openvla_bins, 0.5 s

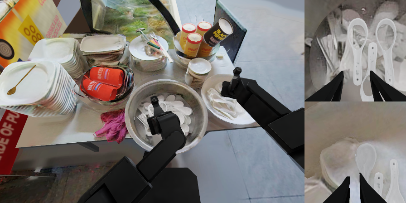R 383 -43 706, 10 12 99, 97 22 -13, 14. L 25 91 603, -14 11 98, 94 -30 17, 45. Base. Camera 638, -1 -50 -87

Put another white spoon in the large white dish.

128 128 128 128 128 128 0 129 131 129 126 128 128 116 128 128 128
